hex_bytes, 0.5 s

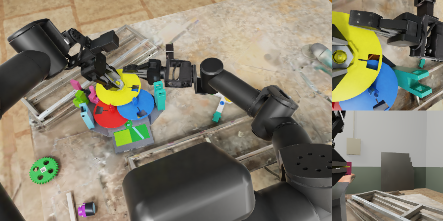R -139 676 573, -100 2 7, 2 100 1, 3. L -171 649 503, 50 87 3, 6 0 -100, 37. Camera 877, 0 86 52, 100 0 0

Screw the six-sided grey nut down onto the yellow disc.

8087F980C8008077FBFFF84581D81B7E381382483E
